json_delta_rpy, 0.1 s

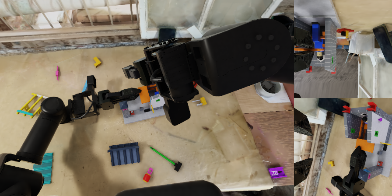R 461 20 297, 60 25 -76, -39 92 -1, 50. L 466 28 94, 19 -98 1, 0 1 100, 5. Camera 164 16 718, 40 -3 -91, -7 -100 0

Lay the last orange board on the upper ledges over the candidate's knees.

{"left": {"position": {"x": 0.7, "y": -2.2, "z": -0.3}, "grip": 0.00}}
